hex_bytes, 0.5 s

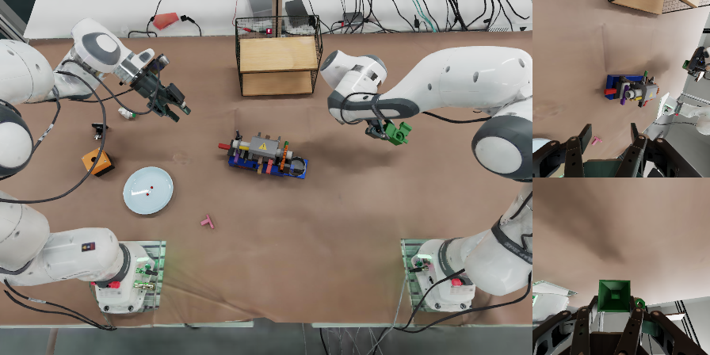R 404 902 486, 69 67 -26, 40 -7 91, 47. L -293 833 511, 61 69 -38, 75 -66 2, 60. Camera 1055, -2 94 33, 100 2 0

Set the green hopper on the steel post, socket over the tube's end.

8FF6B64B97EE9ED866EA78008008008077FB802481
